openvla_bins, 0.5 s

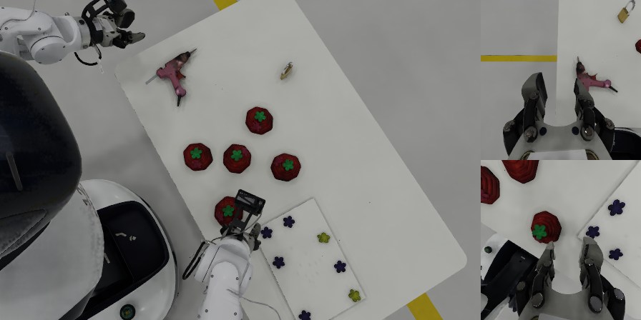R 11 173 1016, 17 -20 96, 91 41 -8, 45. L -274 -350 1044, 69 -31 65, 53 83 -17, 55. Camera 1107, 0 -20 -98

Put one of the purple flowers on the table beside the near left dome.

167 168 130 128 126 123 95 128 128 128 128 128 128 116
